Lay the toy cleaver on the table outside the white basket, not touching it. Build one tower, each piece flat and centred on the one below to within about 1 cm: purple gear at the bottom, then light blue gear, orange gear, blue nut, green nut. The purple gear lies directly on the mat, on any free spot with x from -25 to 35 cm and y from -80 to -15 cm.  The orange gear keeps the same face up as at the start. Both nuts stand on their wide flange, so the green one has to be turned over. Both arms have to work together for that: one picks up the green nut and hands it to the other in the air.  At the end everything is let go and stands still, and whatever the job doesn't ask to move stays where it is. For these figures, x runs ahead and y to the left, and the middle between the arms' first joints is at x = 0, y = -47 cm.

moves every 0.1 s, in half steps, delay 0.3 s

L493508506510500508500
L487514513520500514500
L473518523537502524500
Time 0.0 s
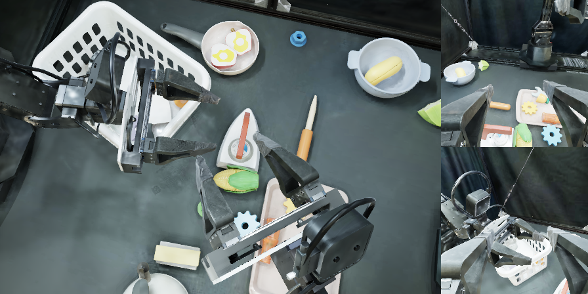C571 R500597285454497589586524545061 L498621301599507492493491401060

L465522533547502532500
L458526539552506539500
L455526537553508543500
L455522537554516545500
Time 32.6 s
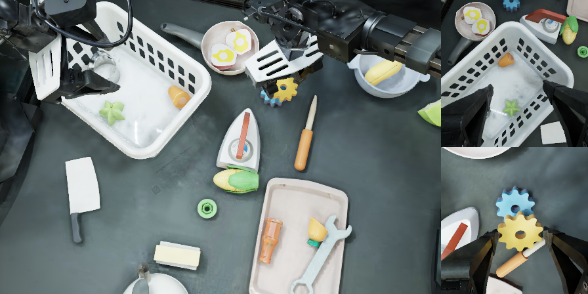C571 R528667335501600498588500547051 L459629325561578512520500402060

hold
R487508507500498498490
R473516515501496496490
R478530511501496496490
R490540500
R496538499
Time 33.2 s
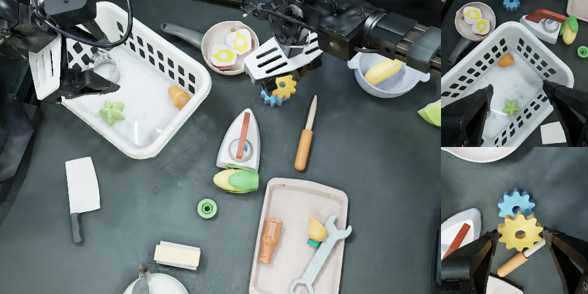C571 R526666336500600499588500547051 L459629325561578512520500402060

R501536498
R505536497
R504534493
R506530490497500495490
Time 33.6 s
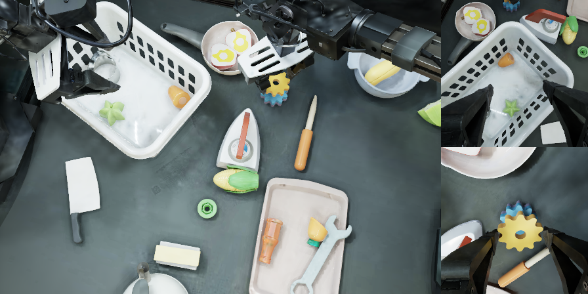C571 R524669339500600501588499547051 L459629325561578512520500402060

R508526490495500495490
R505522488495500495490
R506522490497500495490
R506522490
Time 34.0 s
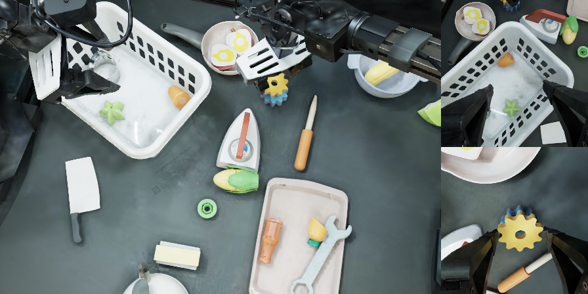C571 R524671339500600501588500548051 L459629325561578512520500402060

R506520490
R506516492
R503510493
R501506498
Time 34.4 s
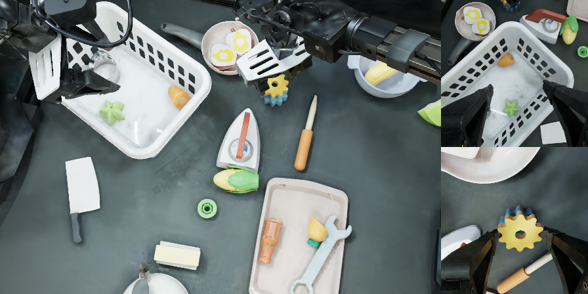C571 R525672339501600501588499548051 L459629325561578512520500402060

R500504498
hold
hold
hold
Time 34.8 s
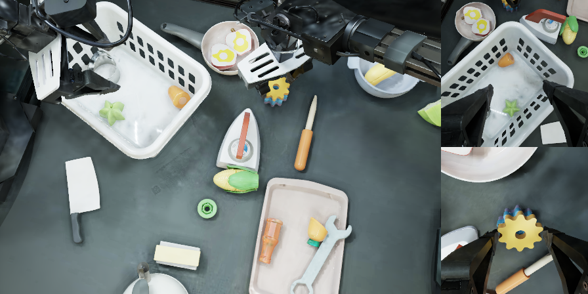C571 R525674338502600500588498548051 L459629325561578512520500402060

hold
hold
R500500498500500500514
R500500500500500500511
R500498500500500500509
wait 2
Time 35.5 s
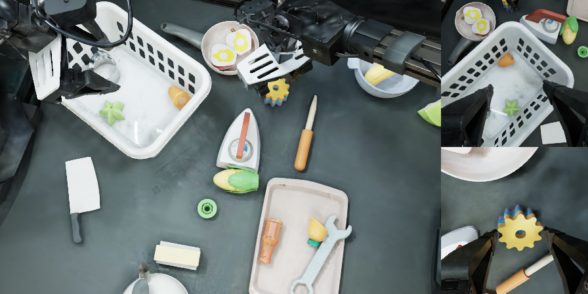C571 R525674338502600500588498548052 L459629325561578512520500402060

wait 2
R501472504
R502444508503500503500
R524442558520498516500
R544448609539494528500
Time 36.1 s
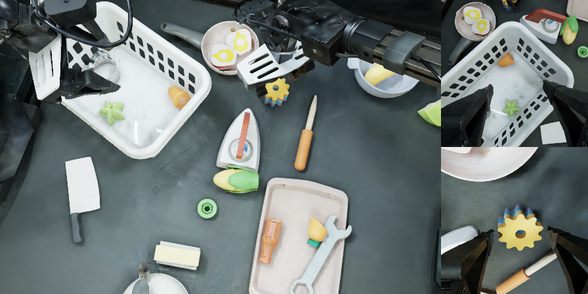C571 R525674338503600499588498548061 L459629325561578512520500402060

R571468642549496532480
R583480649551496531480
R565482618541496525488
R547484587531498519500
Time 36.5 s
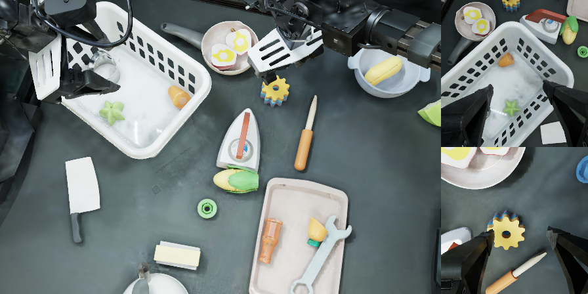C571 R529668347493599511586500551057 L459629325561578512520500402060

R524486548517500512500
R509488520510500506500
R502488508
R503486505
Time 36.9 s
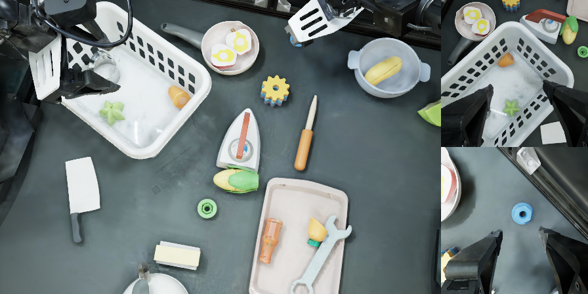C571 R540667366480593532585500553041 L459629325561578512520500402060

R503488505
R503488505
R503490505
R503494503
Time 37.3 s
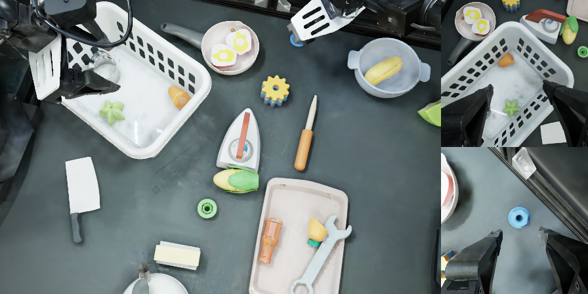C571 R540667367479592534585500553041 L459629325561578512520500402060

R503498505
R503500503
hold
hold
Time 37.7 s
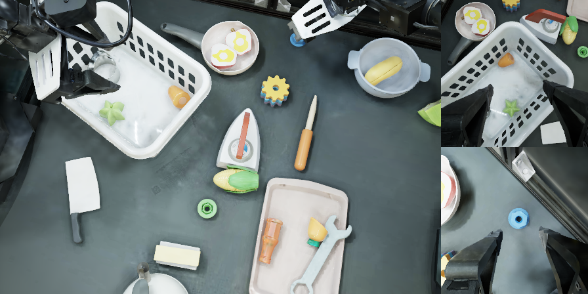C571 R540665368478591535585500553041 L459629325561578512520500402060

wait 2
R497518503
R494538508
R494560508
R494572508
